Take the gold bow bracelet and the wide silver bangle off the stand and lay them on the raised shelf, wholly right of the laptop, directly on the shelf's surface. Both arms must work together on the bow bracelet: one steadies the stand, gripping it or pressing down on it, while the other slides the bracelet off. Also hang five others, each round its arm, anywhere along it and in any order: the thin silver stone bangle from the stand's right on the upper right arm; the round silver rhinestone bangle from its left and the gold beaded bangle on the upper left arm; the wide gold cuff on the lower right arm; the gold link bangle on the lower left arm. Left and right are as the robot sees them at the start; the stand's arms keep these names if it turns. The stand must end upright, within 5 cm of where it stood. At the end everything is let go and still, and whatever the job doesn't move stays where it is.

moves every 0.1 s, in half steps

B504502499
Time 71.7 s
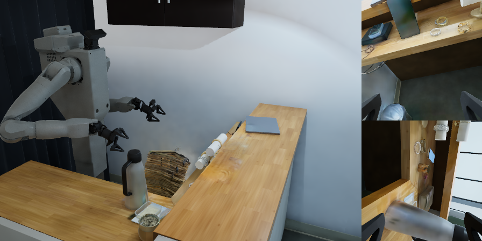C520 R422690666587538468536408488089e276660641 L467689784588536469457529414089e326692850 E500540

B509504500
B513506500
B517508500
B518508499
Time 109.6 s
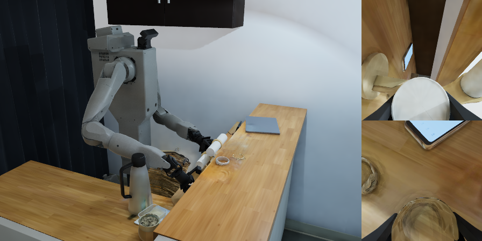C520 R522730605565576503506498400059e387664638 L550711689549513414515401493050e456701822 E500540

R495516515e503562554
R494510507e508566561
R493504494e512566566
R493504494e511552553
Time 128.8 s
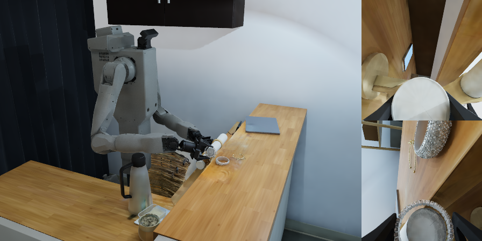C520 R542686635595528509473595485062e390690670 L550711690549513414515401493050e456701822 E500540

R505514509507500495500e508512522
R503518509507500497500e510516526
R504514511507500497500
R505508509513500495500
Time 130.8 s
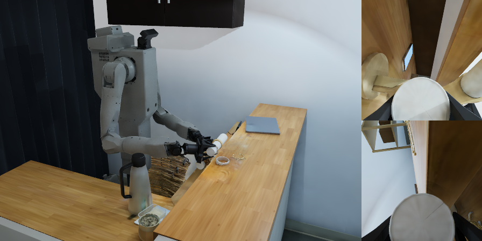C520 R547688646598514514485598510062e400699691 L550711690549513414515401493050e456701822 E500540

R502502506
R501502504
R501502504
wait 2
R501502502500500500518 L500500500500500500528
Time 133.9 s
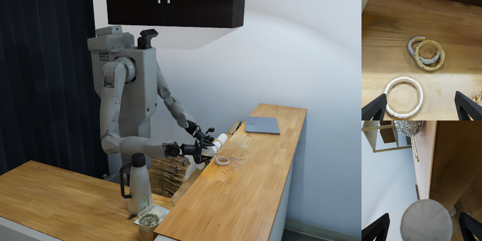C520 R544687641598514515485598509078e400698689 L557726729570550449450482415076e476689856 E500540

L518516519530508489500
L518510515524506491500
L512508510517504494500
L508504505511502496500
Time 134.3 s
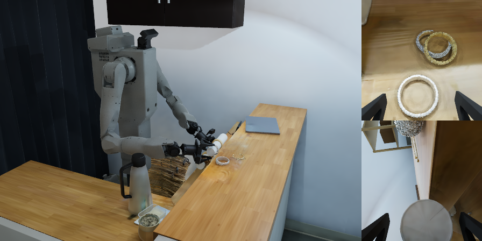C520 R544687641598514515485598509078e400698689 L559729731571554454446498416076e480687857 E500540

L506502504506502498500
L503502503
L503500503e493504498
L503502501e492506496
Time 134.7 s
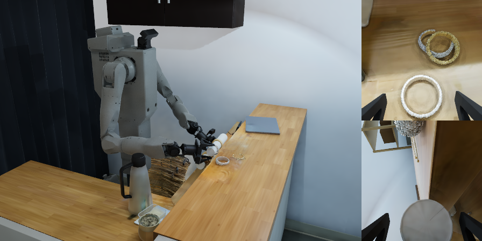C520 R544687641598514515485598509078e400698689 L560729732571554455446500416076e481686857 E500540

hold
L497502499
L499500498
hold
hold
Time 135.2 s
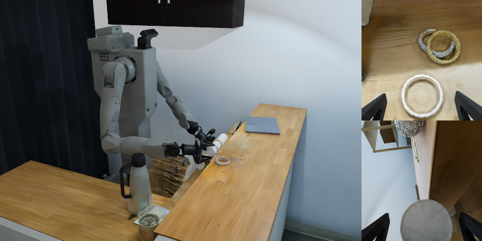C520 R544687641598514515485598509078e400698689 L559729732571554455446500416076e480687857 E500540

hold
hold
hold
R500502500500500500495 L507516495500500500512
R500502500500500500495 L511530489500500500512
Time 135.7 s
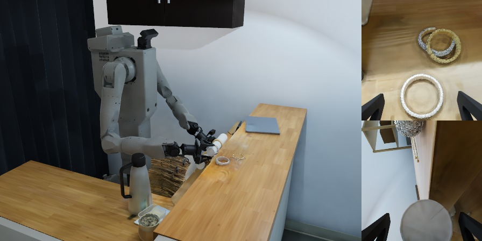C520 R544687641598514515485598509075e400698689 L560731732571555455446500416084e480687856 E500540

R500502500500500500491 L513530489500498500507
R500502500500500500491 L512520487
R500502500500500500491 L511514489
R500502500500500500491 L512510491
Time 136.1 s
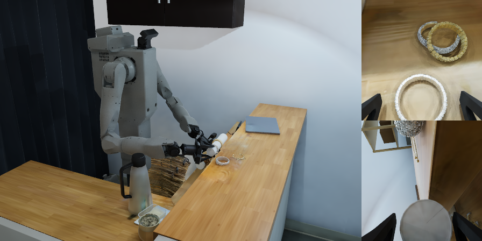C520 R544688641598514515485598509061e400698689 L562736730571555455446500416088e480688853 E500540

R500502500500500500491 L511512494
R500502500500500500491 L511512494
R500500500500500500491 L508510493
R500500500500500500491 L510510492
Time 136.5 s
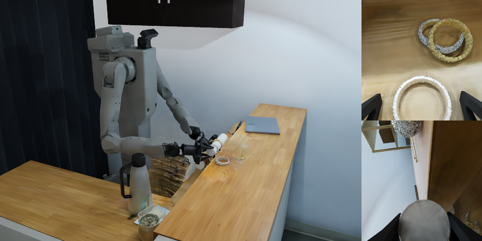C520 R544688641598514515484598509049e400698689 L563738730571554455447500415088e480689851 E500540

R500500500502500499491 L508506493
R500500500502500499495 L503506497
R500500500500500500495 L500504500
R500500500500500500495 L500504500
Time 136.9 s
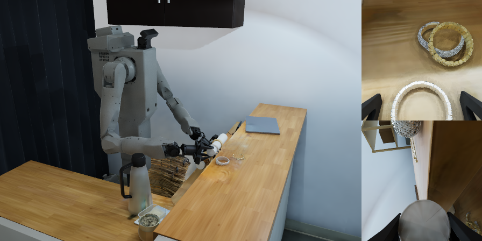C520 R544688641598514515484598509049e400698689 L564738729572554455447501415088e481689850 E500540

R500500500500500500506 L498504501
L501504502
L500504500
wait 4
L499504503501500502463
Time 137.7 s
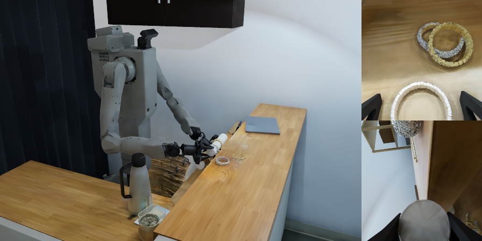C520 R544688641598514515484598509049e400698689 L565738729572554455447501415081e481689850 E500540

L498504501501500502463
L495504498501502502477
L494504496500502500494
L494504496500502500494
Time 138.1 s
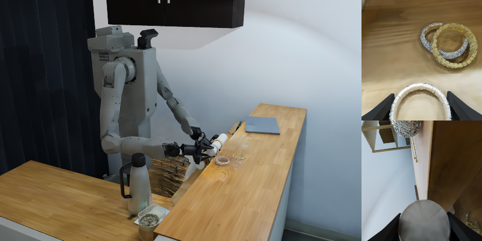C520 R544688641598514515484598509049e400698689 L565738729572554456447501415058e481689850 E500540

L495504498501502502494
L495504498501502502504
L495504498
L496504500
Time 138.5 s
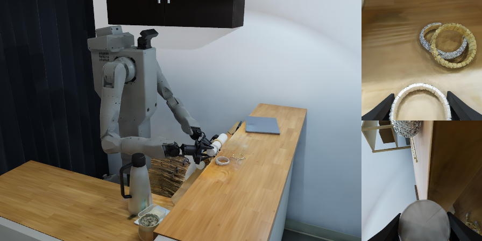C520 R544688641598514515484598509049e400698689 L565738729572554456447501415058e481689850 E500540

L496504500
L486488503498500501506
L478470508
L480438499483494506500
L497412493467488510500
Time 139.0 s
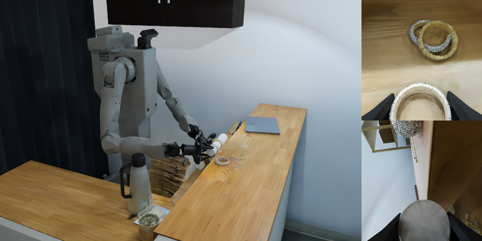C520 R544688641598514515484598509049e400698689 L559733728568555452447491416058e479689852 E500540

L514396475454484513500
L518394461449482517500
L517402453448484521500
L512406446447486524500
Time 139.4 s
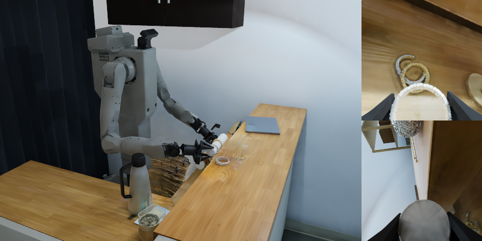C520 R544688641598514515484598509049e400698689 L563714721566547441461454420058e475692848 E500540

L518410446448486528500
L524412449450486527500
L526412443451490529500
L527416441452490531500
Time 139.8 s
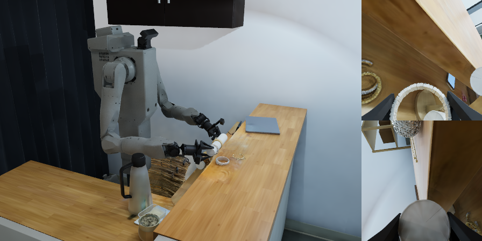C520 R544688641598514515484598509049e400698689 L566699709560538430480422441058e472695836 E500540

L528426443458492531500
L526434443463494527500
L524444449472494521500
L520456452478494517500
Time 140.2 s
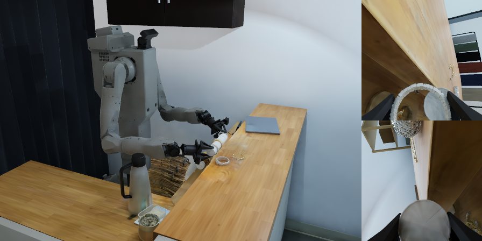C520 R544688641598514515484598509049e400698689 L569688698555531423498408462058e471697822 E500540

L516470462487496511500
L514480475492496507500
L512486491
L515492505
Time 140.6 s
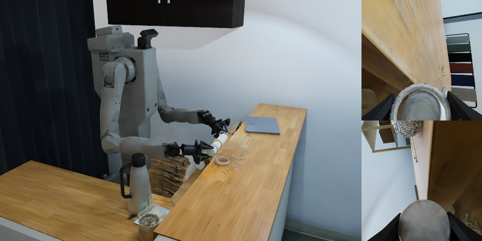C520 R544688641598514515484598509049e400698689 L569686692553529421503406467058e471697815 E500540

L514494510
L512494510
L512492510
L512494510
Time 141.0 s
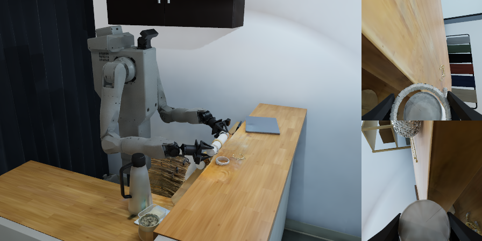C520 R544688641598514515484598509049e400698689 L570686692554530421504406467058e471697815 E500540

L509494507
L505496502
L503498503
hold
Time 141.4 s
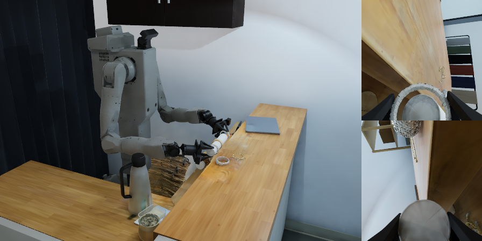C520 R544688641598514515484598509049e400698689 L570685693555530422504406467058e472697815 E500540

hold
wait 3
L498500494
L496500489
L496500482
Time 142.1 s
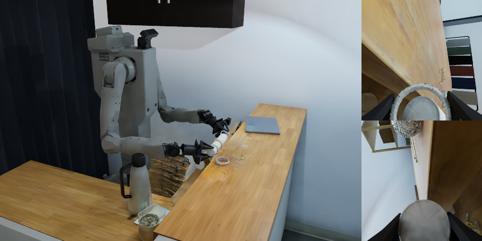C520 R544688641598514515484598509049e400698689 L571685693555530422503406467058e472697815 E500540

L495500481
L494502485
L493502488
L493504486
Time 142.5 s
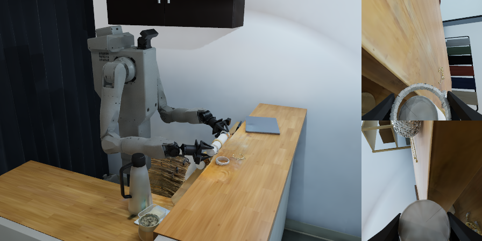C520 R544688641598514515484598509049e400698689 L570685691556529422503406467058e472697813 E500540

L491504482
L491502482
L496508489498500501500
L497512493494500502500
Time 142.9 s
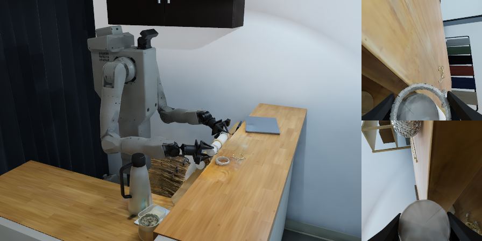C520 R544688641598514515484598509049e400698689 L569685688555529422503405467058e471697812 E500540

L495518493493500503500
L493522492493502505500
L493524494498502505500
L492518490490500508500
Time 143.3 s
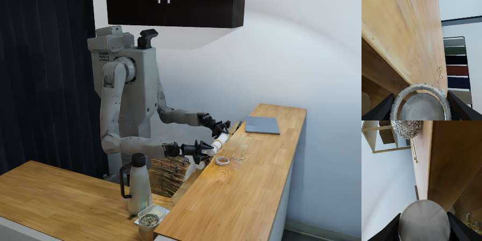C520 R544688641598514514484598509049e400698689 L569687688555526421504404472058e470697811 E500540

L490512485481500511500
L485514482477502513500
L487512483481502511500
L490510485486500509500
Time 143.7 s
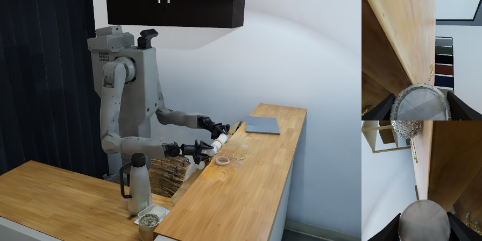C520 R544688641598514514484598509049e400698689 L568688685553518417510402486058e466698808 E500540

L489506483488500509500
L488506485490502508500
L491506486495502504500
L490506485e507500502
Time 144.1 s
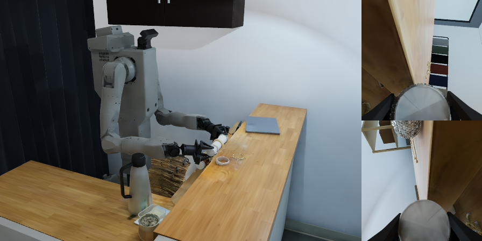C520 R544688641598514514484598509049e400698689 L567688683553515416514401491058e464698806 E500540

L489506483e510498503
L489504483
L495504487
L493504486
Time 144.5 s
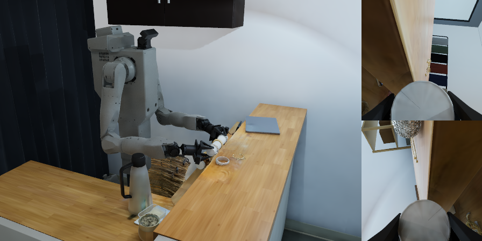C520 R544688641598514515484598509049e400698689 L565688680553515416514401491058e465698806 E500540

L492504484
L489504481
L490504480e510498498
L491504482e513498501
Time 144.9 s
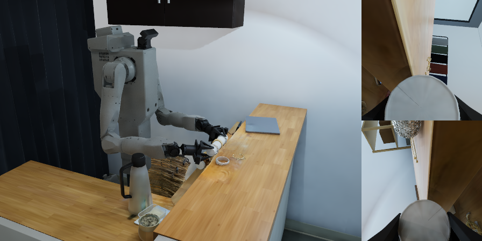C520 R544688641598514515484598509049e400698689 L563688677552515416514401491058e466698805 E500540

L492502484
L496504489
L494504485
L492502484
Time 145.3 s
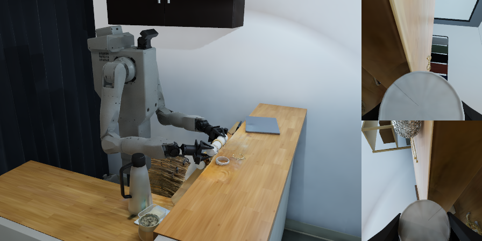C520 R544688641598514515484598509049e400698689 L563688675553515416514401491058e467697804 E500540

L493504486
L495504491e508498505
L499504496e509498507
hold
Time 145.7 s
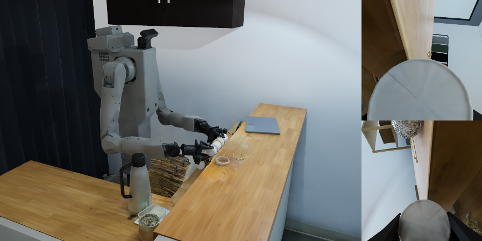C520 R544688641598514515484598509049e400698689 L561688673552515416514401491058e468697804 E500540

L501504502
L500504500
hold
hold
L498504501500500500518
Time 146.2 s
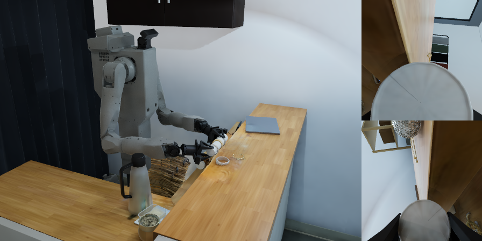C520 R544688641598514515484598509049e400698689 L562688673552515416514401491061e468697804 E500540

L498506501500500500518
L500506500500500500512
hold
hold
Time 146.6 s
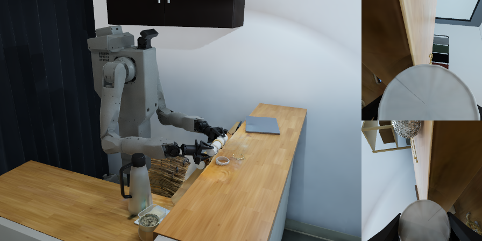C520 R544688641598514515484598509049e400698689 L562689673552515416514401491075e468697805 E500540

hold
L508498522
L519498544
L531500565
L534504573
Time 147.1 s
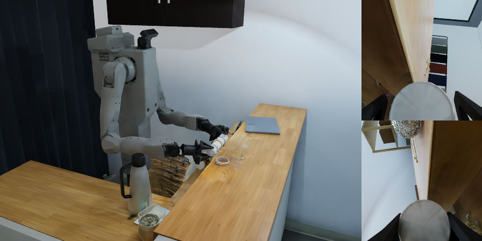C520 R544688641598514515484598509049e400698689 L566688682552514416514401492075e469697810 E500540

L531506578509498490500
L528506581518498480500
L523514573531498467500
L516524560538498458500
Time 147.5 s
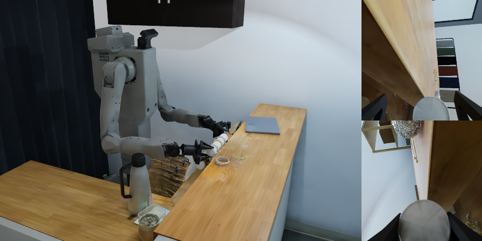C520 R544688641598514515484598509049e400698689 L572690696557518420497403477075e473697823 E500540

L507532542541500455500
L507534536540500457500
L509530529540500457500
L507532525542500459500
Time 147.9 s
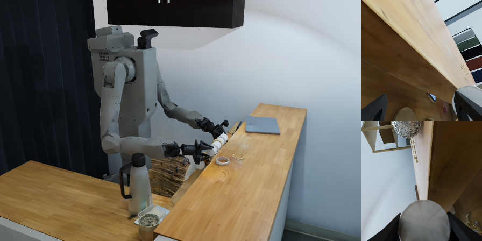C520 R544688641598514515484598509049e400698689 L572698702562522425469419450075e478694833 E500540

L502536523543502461500
L503536525543502461500
L504540522544502462500
L503544520544502462500
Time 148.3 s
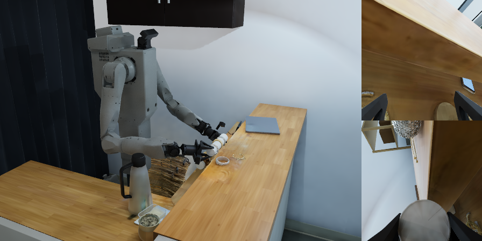C520 R544688641598514515484598509049e400698689 L571706706568527432449450430075e483691839 E500540

L500544517544504464500
L498546518547504465500
L498544518546504468500
L500542517544506469500
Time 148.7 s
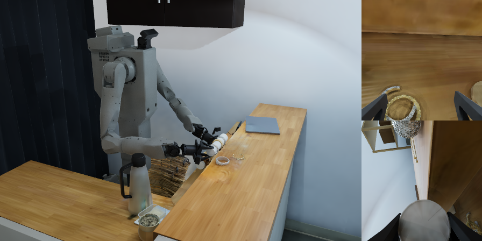C520 R544688641598514515484598509049e400698689 L569716709573531439439488422075e488688842 E500540

L499538515540506475500
L501534515537504478500
L502524510528502483500
L501518504520504486500
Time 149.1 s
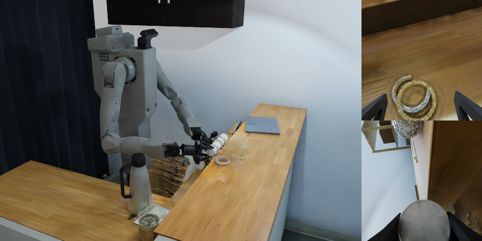C520 R544688641598514515484598509049e400698689 L568723711575534444437515424075e491686842 E500540

L501512504514502491500
L504508505509500495500
hold
hold
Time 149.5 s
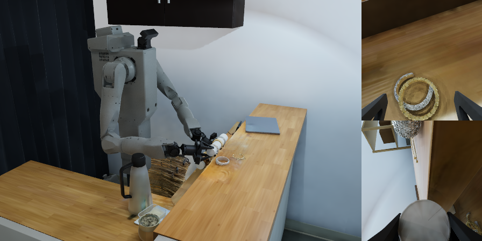C520 R544688641598514515484598509049e400698689 L568725712576535445437521425075e492685842 E500540

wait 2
L512514498502500499508
L519526495502500499508
L523530494500500500505
L511514489
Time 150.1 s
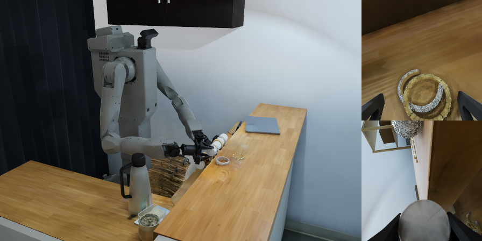C520 R544688641598514515484598509049e400698689 L572730713577536447438523425082e493685840 E500540

L507510489
L507510489
L507514491
L505512492
